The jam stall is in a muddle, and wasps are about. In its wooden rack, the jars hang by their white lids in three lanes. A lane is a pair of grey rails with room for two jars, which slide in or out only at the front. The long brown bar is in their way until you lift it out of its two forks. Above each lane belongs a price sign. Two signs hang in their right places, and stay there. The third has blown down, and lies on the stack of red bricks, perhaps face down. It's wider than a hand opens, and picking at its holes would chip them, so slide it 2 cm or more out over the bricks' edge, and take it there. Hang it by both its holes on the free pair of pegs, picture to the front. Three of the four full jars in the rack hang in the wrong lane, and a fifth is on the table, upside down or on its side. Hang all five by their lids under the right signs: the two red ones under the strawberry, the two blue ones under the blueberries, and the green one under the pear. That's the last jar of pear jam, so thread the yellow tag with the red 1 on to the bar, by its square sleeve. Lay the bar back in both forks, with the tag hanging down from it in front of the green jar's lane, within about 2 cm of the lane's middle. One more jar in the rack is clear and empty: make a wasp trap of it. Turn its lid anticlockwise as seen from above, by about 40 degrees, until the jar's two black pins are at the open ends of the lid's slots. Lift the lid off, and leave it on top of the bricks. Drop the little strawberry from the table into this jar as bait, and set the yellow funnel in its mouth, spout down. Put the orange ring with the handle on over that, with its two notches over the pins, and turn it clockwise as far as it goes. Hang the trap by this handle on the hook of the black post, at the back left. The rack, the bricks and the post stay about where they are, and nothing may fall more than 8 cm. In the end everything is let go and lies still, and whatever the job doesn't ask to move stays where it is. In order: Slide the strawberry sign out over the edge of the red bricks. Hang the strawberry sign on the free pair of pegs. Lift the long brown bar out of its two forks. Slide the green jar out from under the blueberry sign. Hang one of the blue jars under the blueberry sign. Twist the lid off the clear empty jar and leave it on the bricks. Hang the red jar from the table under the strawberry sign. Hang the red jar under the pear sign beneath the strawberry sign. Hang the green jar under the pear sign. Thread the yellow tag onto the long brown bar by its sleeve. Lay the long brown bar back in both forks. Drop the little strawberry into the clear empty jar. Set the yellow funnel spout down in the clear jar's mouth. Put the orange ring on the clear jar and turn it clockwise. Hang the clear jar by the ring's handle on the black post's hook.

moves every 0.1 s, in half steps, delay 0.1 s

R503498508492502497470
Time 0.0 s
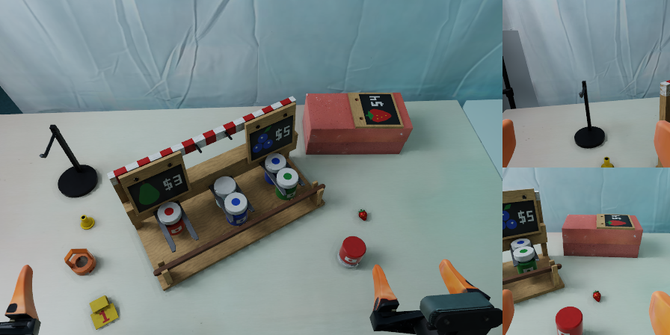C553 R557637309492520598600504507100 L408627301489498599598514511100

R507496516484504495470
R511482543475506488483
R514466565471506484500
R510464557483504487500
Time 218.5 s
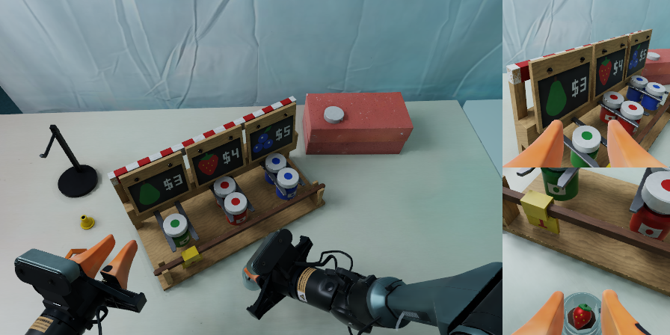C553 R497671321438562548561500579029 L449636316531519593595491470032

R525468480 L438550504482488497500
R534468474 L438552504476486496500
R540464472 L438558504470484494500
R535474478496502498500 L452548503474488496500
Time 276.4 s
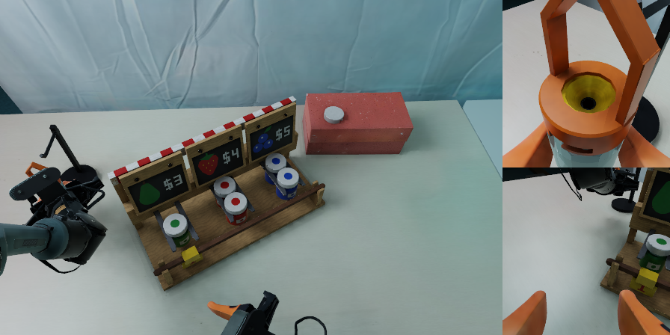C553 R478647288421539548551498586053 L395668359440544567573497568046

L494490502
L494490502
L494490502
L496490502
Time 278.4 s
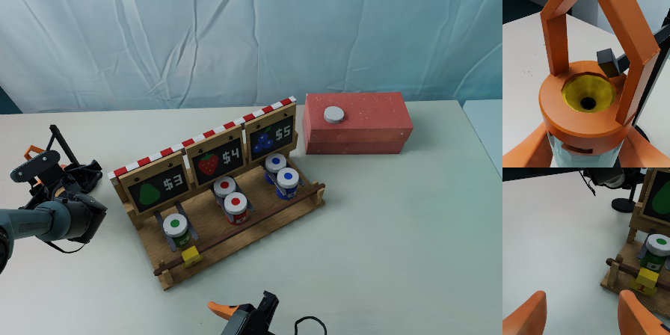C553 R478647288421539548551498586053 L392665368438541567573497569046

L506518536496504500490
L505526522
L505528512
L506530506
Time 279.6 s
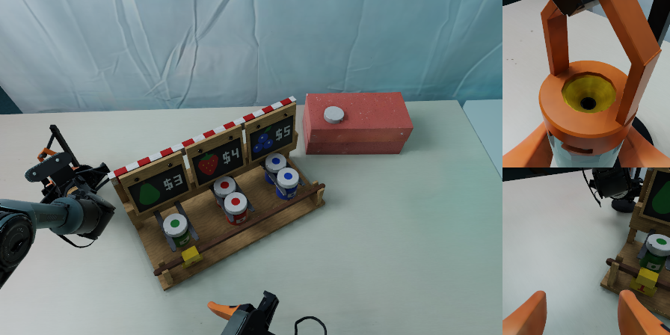C553 R478647288421539548551498586053 L393674373439543567573499568046

L504500506
L504500506
L502500504
hold
hold
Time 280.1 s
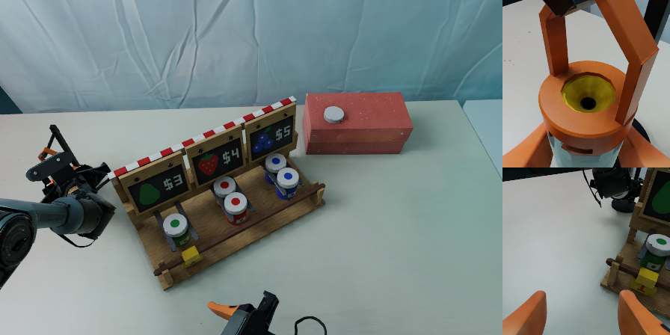C553 R478647288421539548551498586053 L393674373439542567574498567046

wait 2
L502500500
L504498498
L504498500500500500518
L502498500500500500518
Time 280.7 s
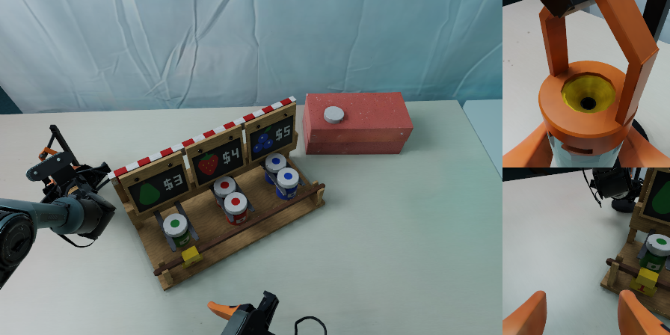C553 R478647288421539548551498586053 L393674373440542568574498567047

L502498498500500500515
L504502496
L506504496
L504504496
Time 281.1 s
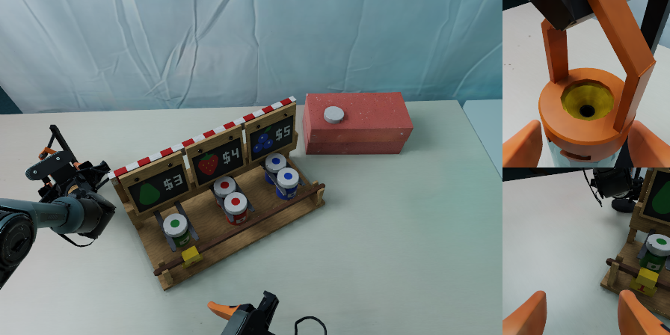C553 R478647288421539548551498586053 L393673374439541568574498568063

L502504496
L502504496
L502506496
L511500487
L517496479
L519494477
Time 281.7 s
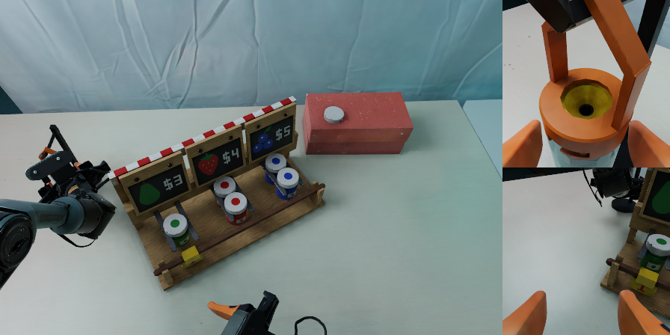C553 R478647288421539548551498586053 L394673373439541568574498567063

L511496483
L507496484
L505494484
L505492484
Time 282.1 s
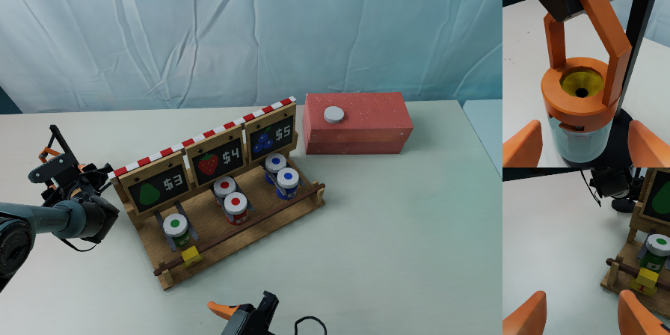C553 R478647288421539548551498586053 L396672371440542568574497567063

L505492484
L505492482
L503494484
L501496488
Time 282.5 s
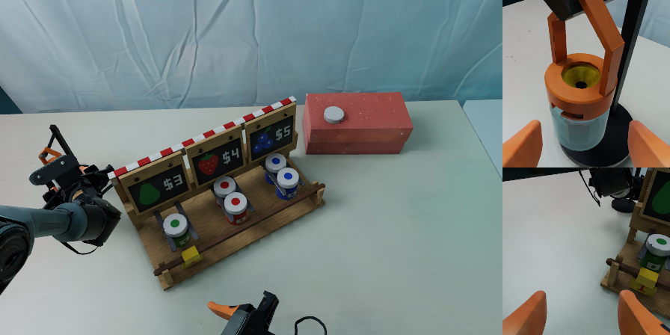C553 R478647288421539548551498586053 L398671369441542568575497567063

L497496492
L494498494
L494498496
L494500496
L494500496
L494500496
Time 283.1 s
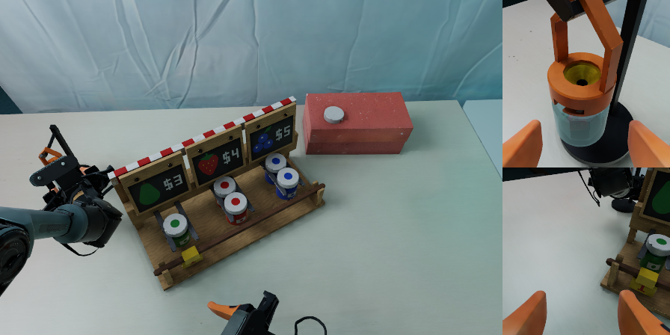C553 R478647288421539548551498586053 L399670368440542568574497567063

L496500498
hold
hold
hold
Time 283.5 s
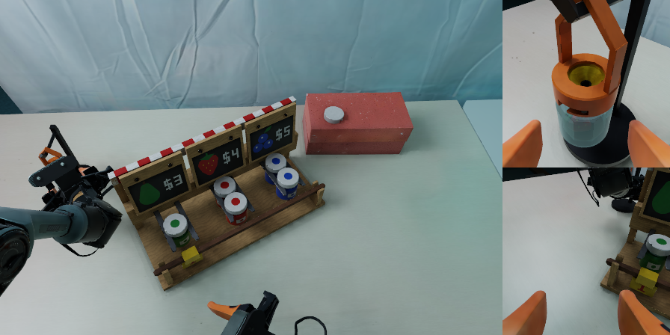C553 R478647288421539548551498586053 L398670368440542568574498567063

hold
hold
hold
hold
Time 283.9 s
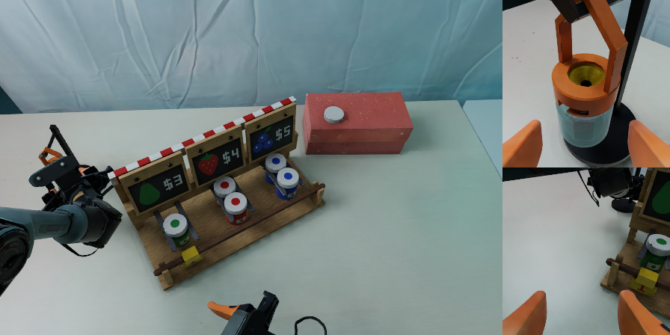C553 R478647288421539548551498586053 L398670368440542568574498567063

hold
hold
hold
hold
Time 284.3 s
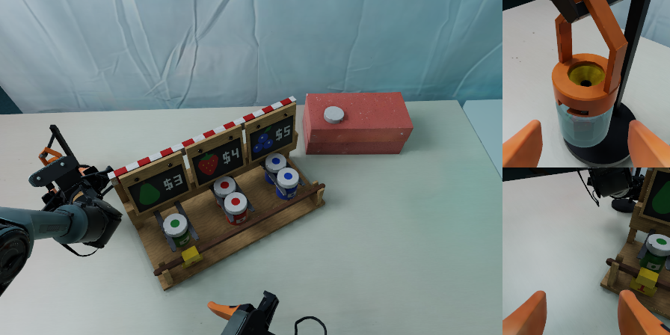C553 R478647288421539548551498586053 L398670368440542568574498567063

hold
hold
hold
hold
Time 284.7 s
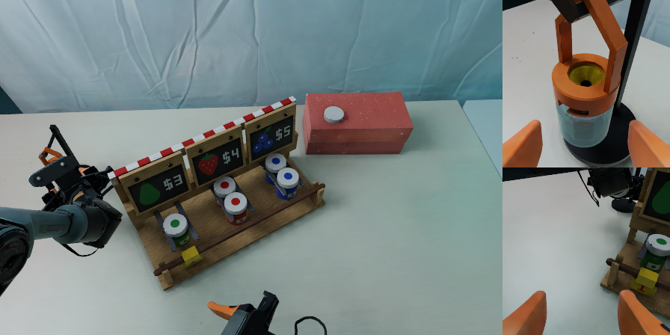C553 R478647288421539548551498586053 L398670368440542568574498567063

done
